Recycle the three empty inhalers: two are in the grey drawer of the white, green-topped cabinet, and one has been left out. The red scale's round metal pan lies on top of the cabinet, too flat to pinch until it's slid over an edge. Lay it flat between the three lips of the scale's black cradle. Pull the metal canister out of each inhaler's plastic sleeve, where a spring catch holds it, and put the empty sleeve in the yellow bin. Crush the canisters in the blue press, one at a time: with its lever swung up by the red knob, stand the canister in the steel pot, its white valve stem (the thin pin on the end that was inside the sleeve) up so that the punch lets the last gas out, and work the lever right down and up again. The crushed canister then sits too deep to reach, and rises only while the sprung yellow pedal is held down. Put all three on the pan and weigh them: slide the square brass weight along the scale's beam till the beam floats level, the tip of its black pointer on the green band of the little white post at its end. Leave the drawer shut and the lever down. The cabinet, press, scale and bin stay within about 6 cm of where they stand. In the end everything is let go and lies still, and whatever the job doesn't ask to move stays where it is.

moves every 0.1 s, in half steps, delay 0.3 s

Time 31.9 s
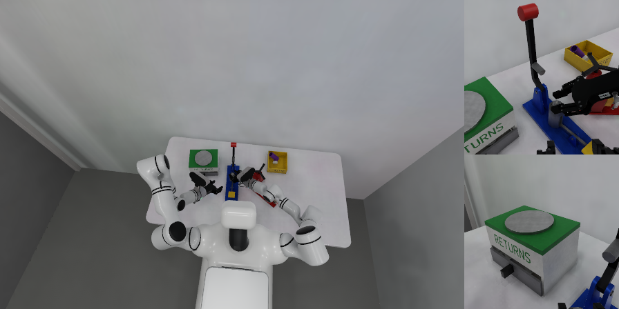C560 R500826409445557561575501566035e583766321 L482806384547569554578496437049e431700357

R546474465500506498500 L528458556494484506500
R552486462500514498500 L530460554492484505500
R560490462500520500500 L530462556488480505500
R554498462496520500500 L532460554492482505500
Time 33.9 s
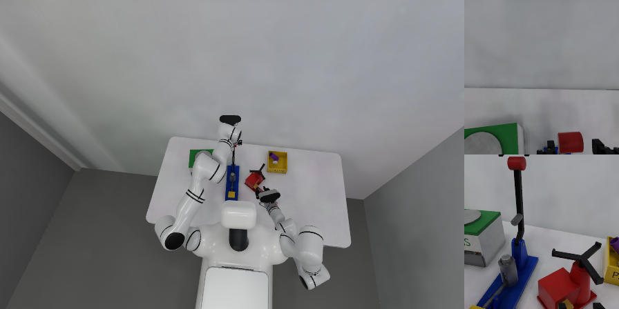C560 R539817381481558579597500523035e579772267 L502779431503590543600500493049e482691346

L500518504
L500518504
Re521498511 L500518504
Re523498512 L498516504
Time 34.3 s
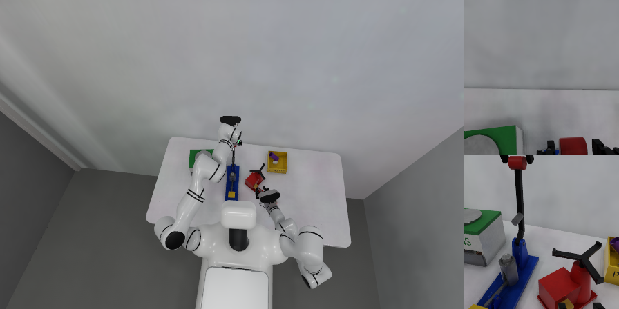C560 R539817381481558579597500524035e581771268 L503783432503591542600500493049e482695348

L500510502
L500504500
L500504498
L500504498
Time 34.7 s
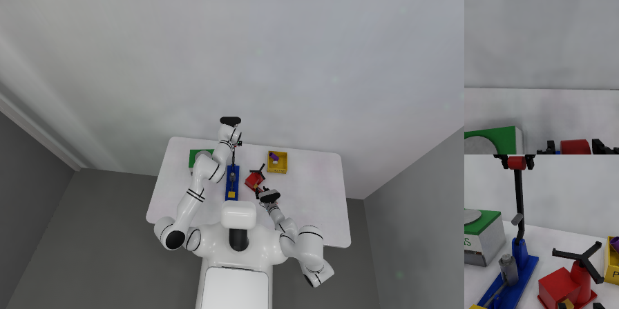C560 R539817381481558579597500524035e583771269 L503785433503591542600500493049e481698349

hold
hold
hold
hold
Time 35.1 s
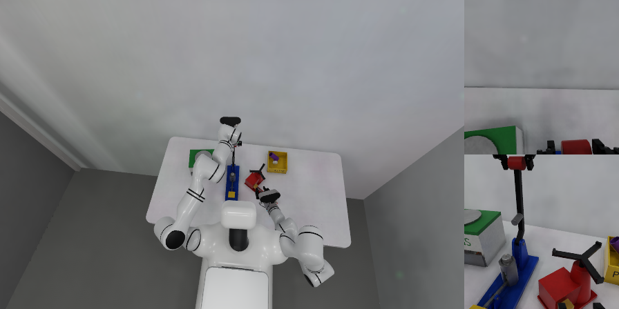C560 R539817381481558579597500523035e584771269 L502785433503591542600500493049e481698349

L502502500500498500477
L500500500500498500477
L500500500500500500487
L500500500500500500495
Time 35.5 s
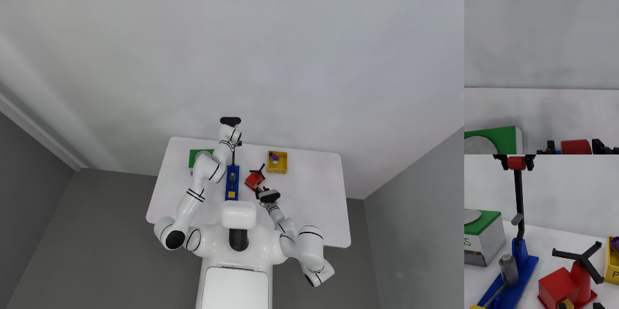C560 R539817381481558579597500523035e584771269 L503786433503591542600500493045e481698349

L500500500500500500495
L500500498500500500495
L498496470496500500505
L496492440490500501500
L495488432488500501500
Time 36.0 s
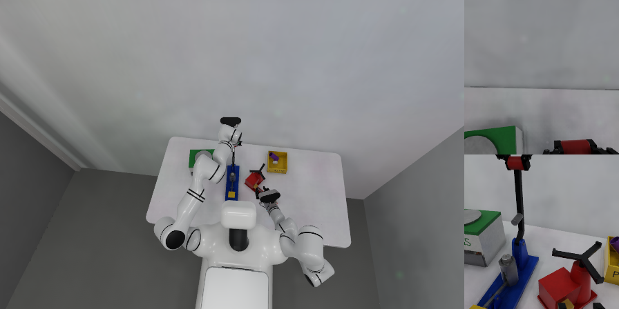C560 R539817381481558579597500523035e584771269 L503786433503591542600500493032e482697348

L495496432488500501500
L495500430488500501500
L496502436490500501500
L496508440492500501500
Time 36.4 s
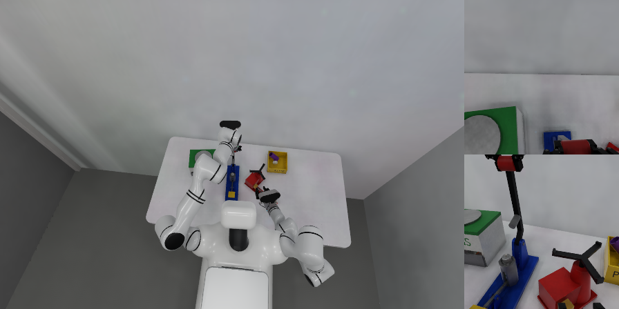C560 R539817381481558579597500523035e584771269 L502785421503593535600500493032e484688343

L496514440492500501500
L496514444490498501500
L496520444490498501500
L496528442490500501500
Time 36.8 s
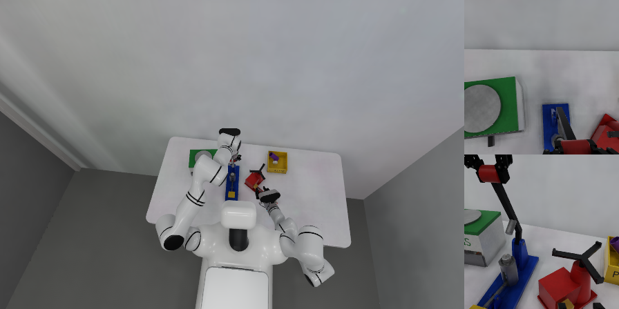C560 R539817381481558579597500523035e584771269 L501787408502596529600500493032e484683339

L496530442490500501500
L496536448490500501500
L498544444488500501500
L498546446486500501500
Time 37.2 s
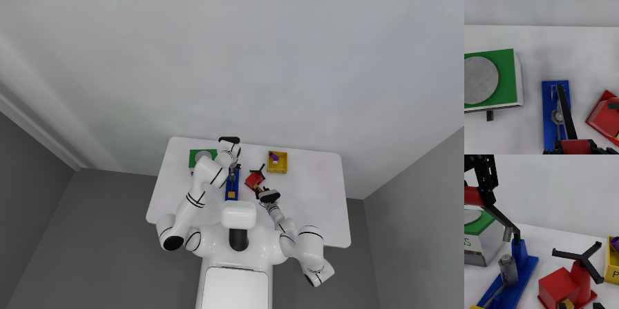C560 R539817381481558579597500523035e584771269 L500793397502597522600500493032e485681337

L497554452486500501490
L497562454486500501490
L498542470492498501490
L499538480494500500490
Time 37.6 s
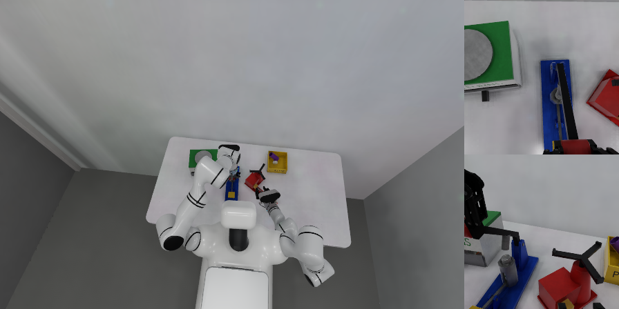C560 R539817381481558579597500523035e584771269 L499802387501599514600500493032e486683338

L498550476492500501490
L498564474488500501490
L499564478488500501490
L499552486492500501490
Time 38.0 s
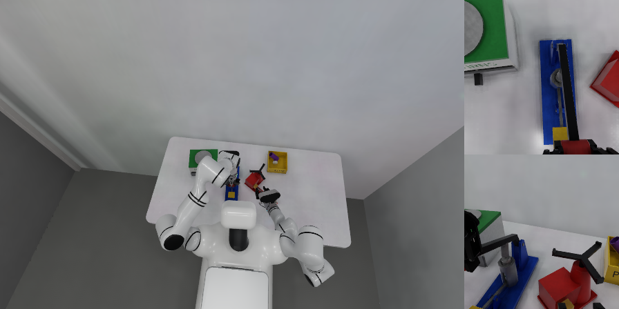C560 R539817381481558579597500523035e584771269 L499810382501600509600500493032e486687340

L499538490
L500526496498500500490
L500520498
L500518498498500500490
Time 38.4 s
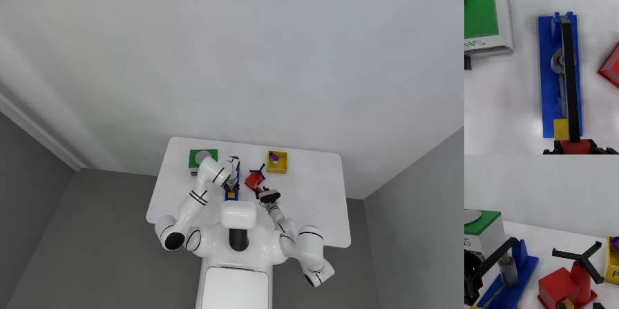C560 R539817381481558579597500523035e584771269 L499820378500600502600500493032e486695345

L500518498
L500514500
L500508500
L500482504504500500506
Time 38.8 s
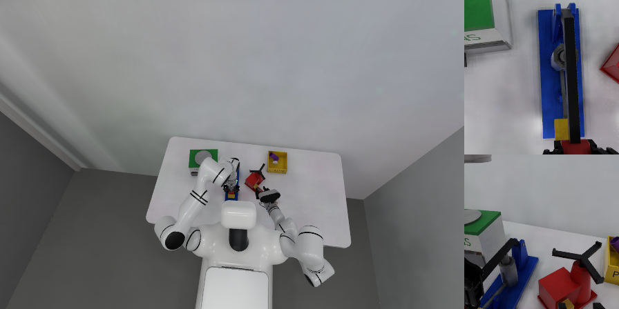C560 R539817381481558579597500523035e584771269 L499824377500600500600500493032e486698346

L501458510506500500500
L501434520510500499500
L502424526514500499500
L505414540516500499500
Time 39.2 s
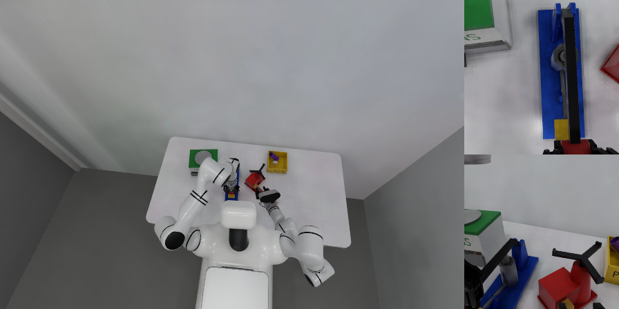C560 R539817381481558579597500523035e584771269 L499821378500600502600500493032e486695344

L505408548516500499500
L504412560518498499500
L505418568518498499500
L505430576518500499500
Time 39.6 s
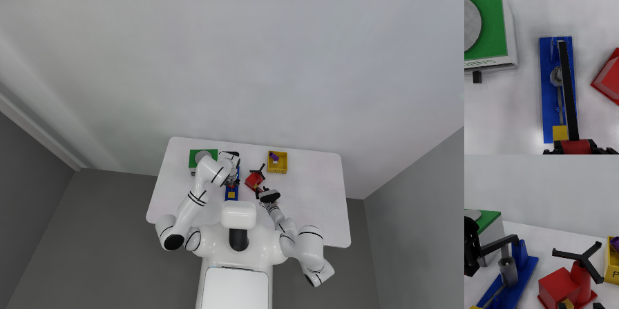C560 R539817381481558579597500523035e584771269 L499805385501599512600500493032e485685340

L506438582516500499500
L505454580514500499500
L505466574514500499500
L504476564512498499500
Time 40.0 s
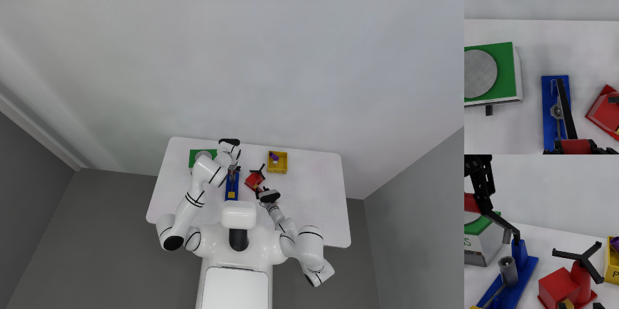C560 R539817381481558579597500523035e584771269 L500792398502597522600500493032e484680338

L505484568512498499500
L505488572512500499500
L504492566512500499500
L503498540508500499500
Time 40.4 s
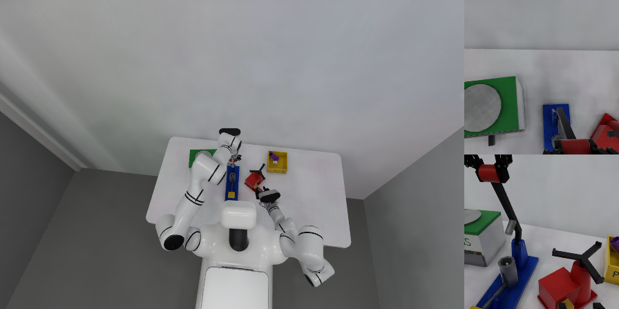C560 R539817381481558579597500523035e584771269 L501786411502595530600500493032e483683341

L502500532506500500500
L502502536506500500500
L502504534
L502504526504500500500
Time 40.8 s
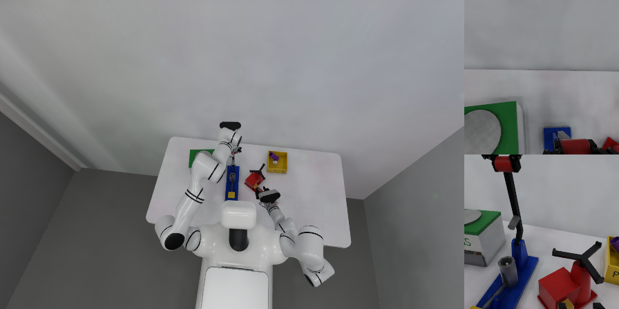C560 R539817381481558579597500523035e584771269 L502785422502593537600500493032e482688345

L501504522504500500500
L501504518504498500500
L501504516
L501502516504500500500
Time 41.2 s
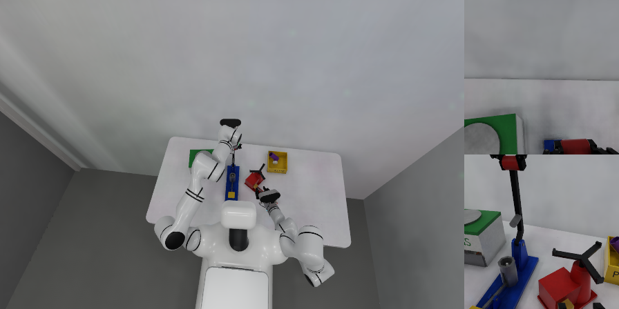C560 R539817381481558579597500523035e584771269 L502785428503592539600500493032e481693347

L501502516
L501502514
L501502508
L500500504
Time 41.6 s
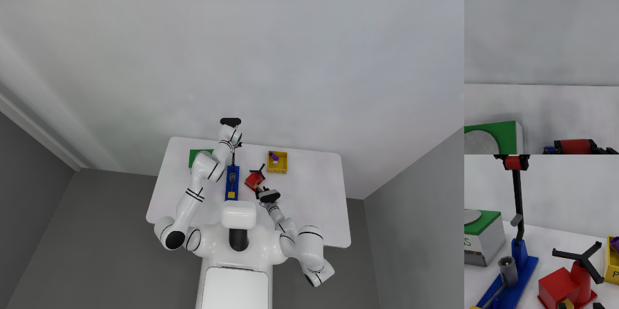C560 R539817381481558579597500523035e584771269 L502785431503591541600500493032e481696349

L500500502502500500514
L500500502502500500514
L500498502500498500510
L502496504
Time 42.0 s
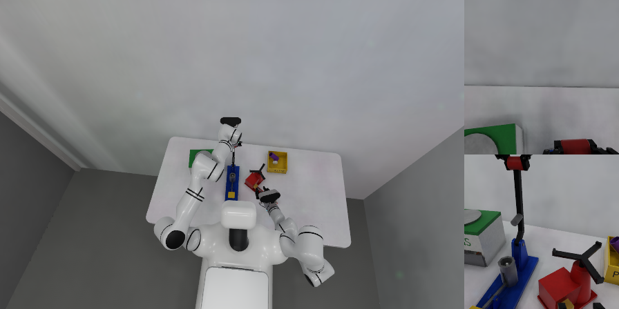C560 R539817381481558579597500523035e584771269 L503786432503591542600500493035e480697350

hold
L498504498
hold
hold
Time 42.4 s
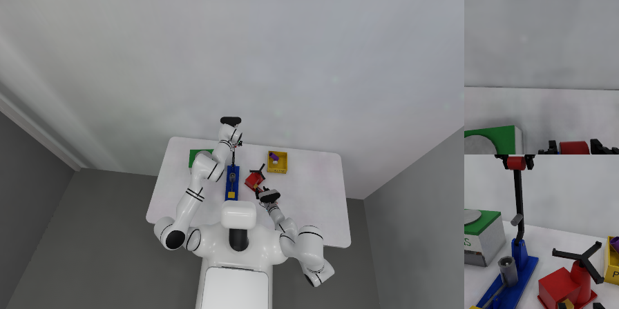C560 R539817381481558579597500523035e584771269 L503785433503591542600500494045e480697349

hold
hold
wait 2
L498460494502500500494
L495418488504500498494
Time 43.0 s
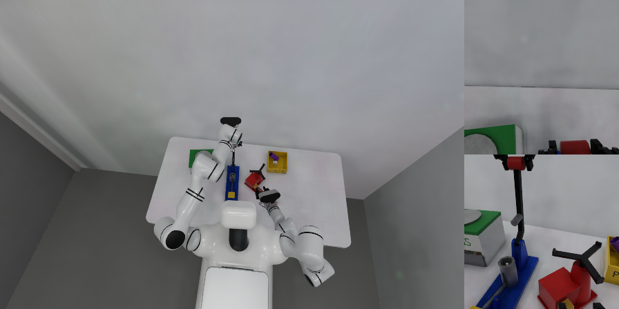C560 R539817381481558579597500523035e584771269 L503786433503591542600500494045e480696349

L488420523510498495500
L476450554512496493500
L469480548508496495500
L460510533
L454534525502498500500
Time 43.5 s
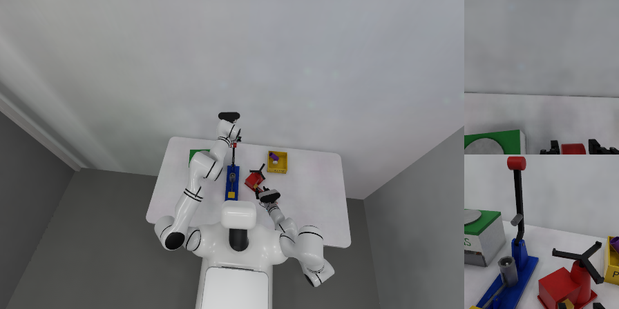C560 R539817381481558579597500523035e584771269 L501774435504589545600499494040e479690347

L447544522
L449546517502496500500
L449548513
L453548509
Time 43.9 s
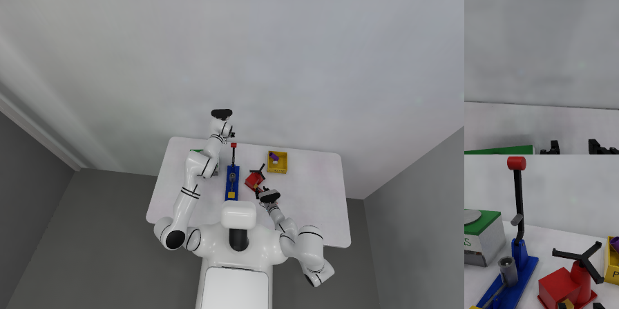C560 R539817381481558579597500523035e584771269 L492777442503588548600498496040e474692351

L451546509502496500500
L448548507
L450548505
L448548506502498500500
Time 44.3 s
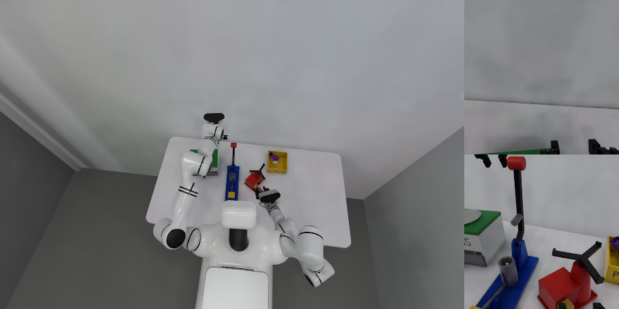C560 R539817381481558579597500523035e584771269 L482787444502587549600499498040e470695354

L446550504
L448550504502496500500
L448548506
L454548503
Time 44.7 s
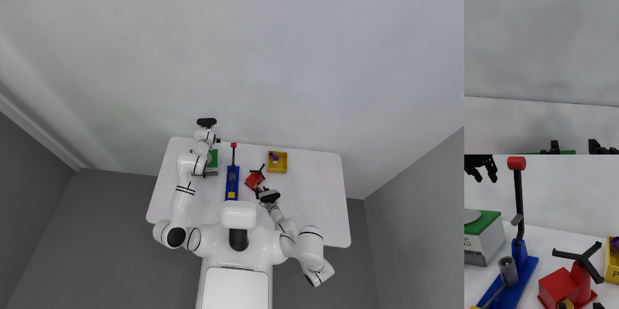C560 R539817381481558579597500523035e584771269 L472797446501586551600499498040e465699357

L456542503502498500500
L470528504
L480526501
L486526503
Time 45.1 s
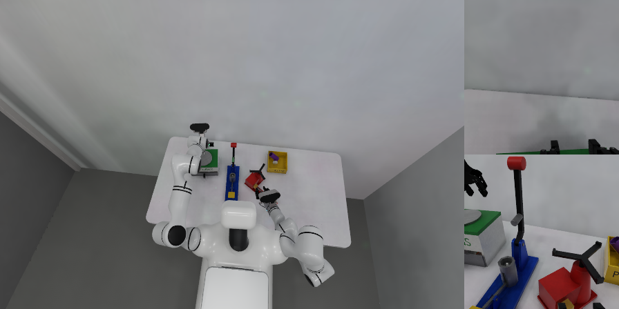C560 R539817381481558579597500523035e584771269 L462807447500586551600500500040e459705359

L490526501500498500500
L494522500
L498510500
L498510500
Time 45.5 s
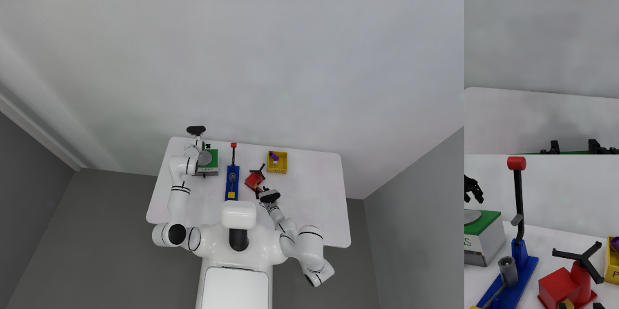C560 R539817381481558579597500523035e584771269 L458812447500585552600500501040e456709360

L500512500
L500516500
L502514500
L502514500
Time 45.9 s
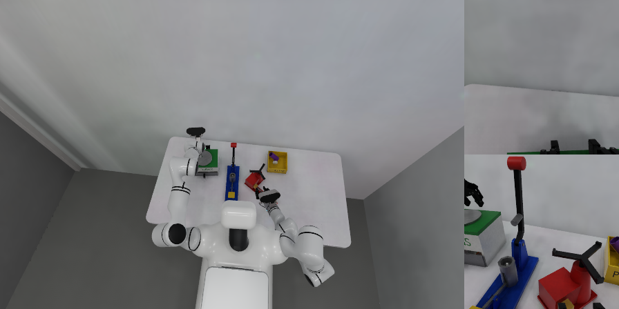C560 R539817381481558579597500523035e584771269 L457815447500585552600500501040e455712360

L500508502
hold
L500504496
L500504496
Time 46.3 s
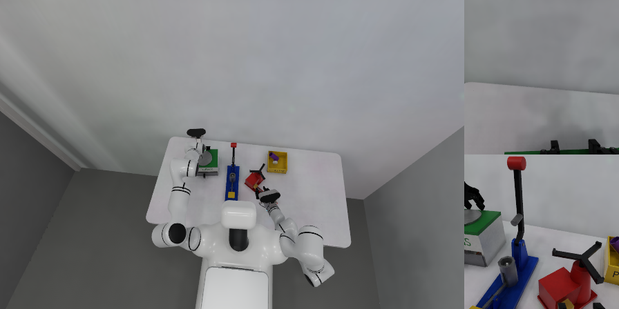C560 R539817381481558579597500523035e584771269 L457817448500585553600500501040e455715360

L500504496
L500502496
L500502496
L500502496
L500502496
L500502496
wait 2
